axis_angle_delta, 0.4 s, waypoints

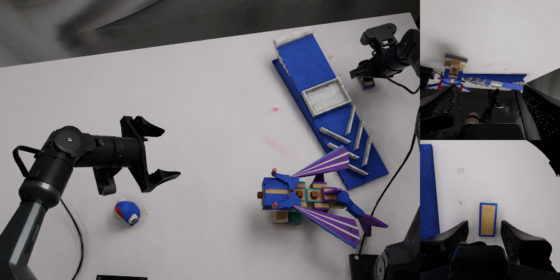R 511 -402 57, 40 4 -92, 16 -99 2, 50. L 270 138 209, 20 -65 -74, 96 29 1, 99. Camera -4 -1 843, 42 6 -91, -8 -99 -10

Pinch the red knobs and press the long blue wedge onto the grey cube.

right position: 0.2 0.2 -0.4; rotation: 0.78 0.22 -0.59 0.8; gripper: 5.0
left position: 0.1 0.0 0.0; rotation: -0.63 -0.35 0.70 0.2; gripper: 10.0
